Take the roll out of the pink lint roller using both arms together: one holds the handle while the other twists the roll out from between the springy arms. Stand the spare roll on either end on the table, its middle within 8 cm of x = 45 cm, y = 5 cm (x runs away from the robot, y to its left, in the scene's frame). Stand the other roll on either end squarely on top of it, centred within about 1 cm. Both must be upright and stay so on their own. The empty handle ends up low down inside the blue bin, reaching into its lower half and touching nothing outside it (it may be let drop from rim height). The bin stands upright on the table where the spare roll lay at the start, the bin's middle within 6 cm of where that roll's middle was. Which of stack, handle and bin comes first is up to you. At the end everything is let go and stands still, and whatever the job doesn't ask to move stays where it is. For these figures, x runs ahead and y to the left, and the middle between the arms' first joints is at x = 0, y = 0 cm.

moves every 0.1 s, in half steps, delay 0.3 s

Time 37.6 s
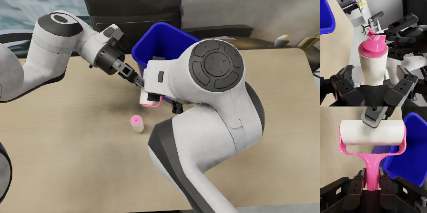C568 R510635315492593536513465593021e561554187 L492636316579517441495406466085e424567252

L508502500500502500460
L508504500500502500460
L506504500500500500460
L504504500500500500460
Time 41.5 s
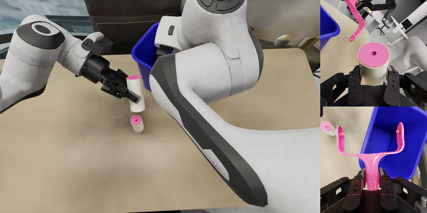C568 R517635336498597526528476593021e551551208 L484641313582537456490434425040e427558238

R479510561478524503490 L485542489538504496490
R478512571476528503490 L487544489542502494490
R476514577474530503490 L486546491546502494490
R481510563478526503490 L488536493538502494490
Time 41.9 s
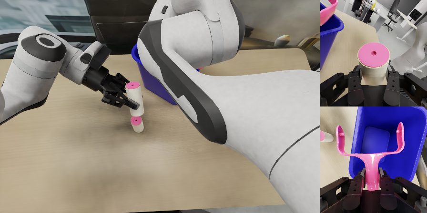C568 R515638346500599516539485591021e544552222 L482650312582543463488450414040e428557235

R481532559482522503490 L487542489540502494490
R484550549482520503490 L486542491542502494490
R484550535484516503490 L488538493540502494490
R489550523488512503490 L490536494536502496490
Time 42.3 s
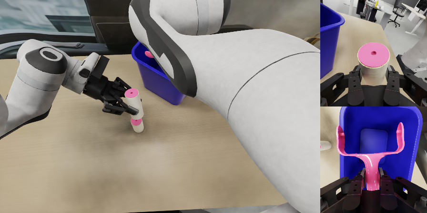C568 R513640356501600508549493587021e537556235 L481657312583547471487466407040e429556233

R489544511492510504490 L490532496532502496490
R490536502494508506490 L492530498528504497490
R490528500496506506490 L494524498524504497490
R490520500498506506490 L494518500522504497490
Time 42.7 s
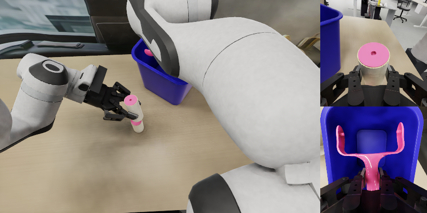C568 R512649361502600502554497584021e533561244 L480664311585549480487482402040e430556232

R490516500500504506490 L496516500518502497490
R490514498500504506490 L498516502516502497490
R490512496500504506490 L498516502514504497490
R490514494500504508490 L500518502512504497490
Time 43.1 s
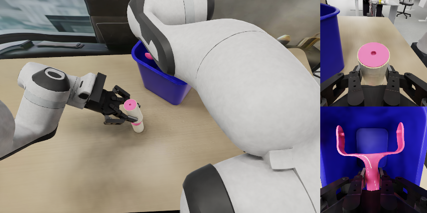C568 R512654362503600500554498584021e531562247 L479669310585550484487492401040e430556232

R490514492500504508490 L500518504512504497490
R490512492498504508490 L500514506510504497490
R490508492498504506490 L502510506508504496490
R490504492500504506490 L502506506506504496490
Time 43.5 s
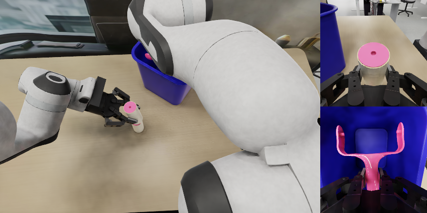C568 R512656362503600501554498584021e531563248 L479671310585551487487496401040e430556232

R490500492500504506490 L502504508506504496490
R490500492500504506490 L502504508506504498490
R491500490500504506490 L502502508506502498490
R491500490500504506490 L502502508506504498490
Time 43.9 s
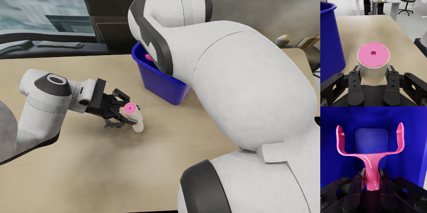C568 R512657362503600500555498584021e531563248 L479672310585551487487497401040e429556233

R491500490500504506490 L502502506506504496490
R491500490498504506490 L502502506506504496490
R491500490498504506490 L502502506506504496490
R493498490500504506490 L502502506506504496490
R494498492500504506490 L502502506506504496490
R494498492500504506490 L502502506
R495498490498504506490 L502500506
R495498490 L504498506
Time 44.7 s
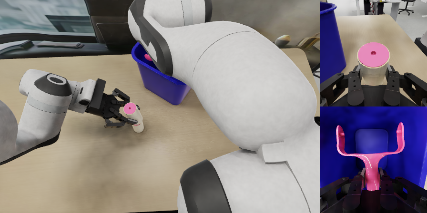C568 R511658362502600501555498584021e531563248 L479672310585551487486498401040e429556233

R493498490 L504496506
R493498490 L504496504
R493498490 L502496502
R495498490
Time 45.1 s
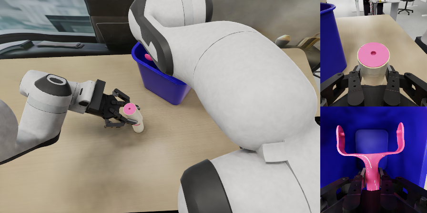C568 R511658363502600501555499583021e531563248 L479673310586550487485500401040e429556234

R495496490
R496496492
R498496492
R498496492
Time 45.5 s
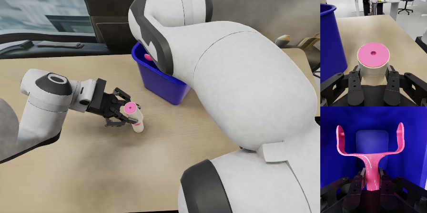C568 R511658362501600500555499583021e531563248 L479673311586550487485501401040e429556234

R498496492
R496496492
R496496492
R498496492
R498496492
R500496492
R500494492500500500539 L498502500500500504490
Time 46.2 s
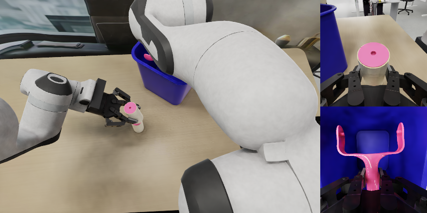C568 R511658362500600500556500583021e531563248 L479673311586550487485501401040e429556234

R500494494500500500539 L498506500500500506490
R500496496500500500539 L498512500499500512490
R500498496500500500530 L498516500501500518490
R496478492500500500522 L498522500503500522490
